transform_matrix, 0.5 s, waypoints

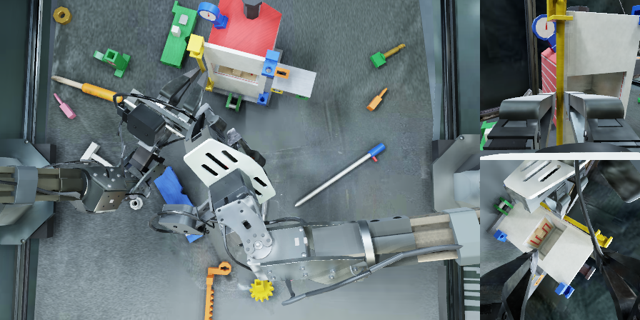R 94 34 217, 74 27 -61, 42 53 74, 60. L 193 72 138, 83 -55 2, -55 -83 1, 7. Camera 2 -2 719, 8 1 -100, -1 -100 -1
right matrix: -0.521 0.419 0.744 0.094 0.806 0.529 0.266 0.034 -0.281 0.738 -0.613 0.217; gripper: 0.060
left matrix: -0.010 -0.553 0.833 0.193 0.022 -0.833 -0.553 0.072 1.000 0.013 0.021 0.138; gripper: 0.007

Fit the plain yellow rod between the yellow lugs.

right matrix: -0.521 0.419 0.744 0.094 0.806 0.529 0.267 0.034 -0.281 0.738 -0.613 0.217
left matrix: -0.010 -0.558 0.830 0.193 0.022 -0.830 -0.557 0.072 1.000 0.013 0.021 0.133; gripper: 0.000
